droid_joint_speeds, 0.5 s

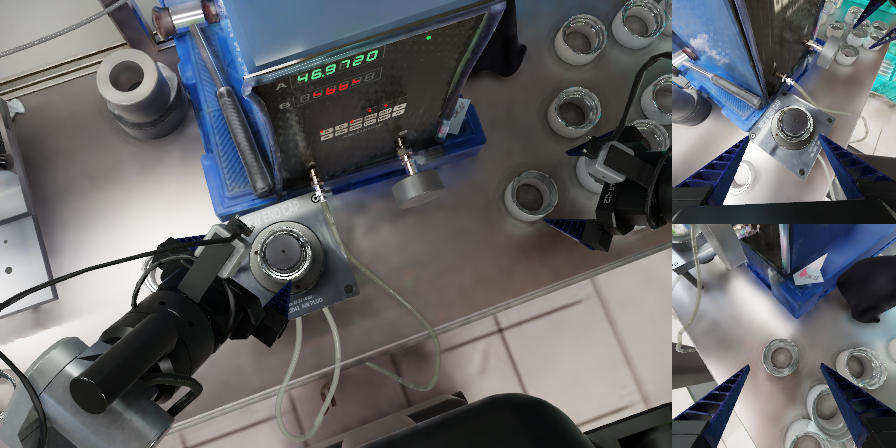R joints 24 -67 -24 -112 -101 61 -144, 304 -369 80, 44 49 -75, 75 -66 0, 103. L joints -27 43 -11 -141 59 88 84, 340 66 165, 40 -57 -72, -82 -57 -1, 103. Camera 202 7 926, 19 -7 -98, -35 -94 0

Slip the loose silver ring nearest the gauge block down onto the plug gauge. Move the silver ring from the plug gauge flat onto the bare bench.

[-0.11, 0.08, 0.06, 0.06, 0.06, 0.10, -0.06, 0.00, -0.06, -0.02, -0.11, 0.03, 0.00, -0.01, 0.01, 0.00]
